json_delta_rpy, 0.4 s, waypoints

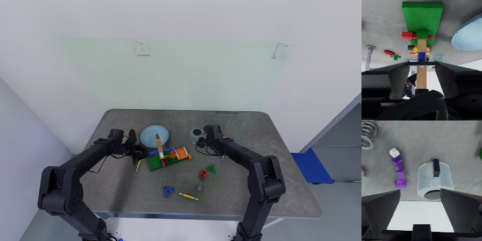R 479 -191 110, 65 11 -75, -15 99 3, 58. L 369 166 139, 27 -70 -65, 93 37 -1, 40. Camera -75 -39 849, 70 1 -71, 2 -100 0

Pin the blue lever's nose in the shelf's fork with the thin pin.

{"right": {"position": {"x": 69.2, "y": -133.6, "z": -65.9}, "rotation": {"roll": 0.0, "pitch": -4.2, "yaw": -9.6}}, "left": {"grip": 0.00}}
